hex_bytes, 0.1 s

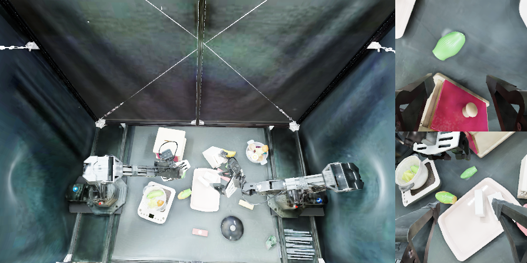R 101 1059 252, -77 54 34, 57 37 73, 69. L -100 1185 331, -8 93 35, -87 11 -48, 68. Camera 1244, 1 90 43, 100 -1 0

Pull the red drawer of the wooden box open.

80080080080080080002781B7E87E67A580C72501A
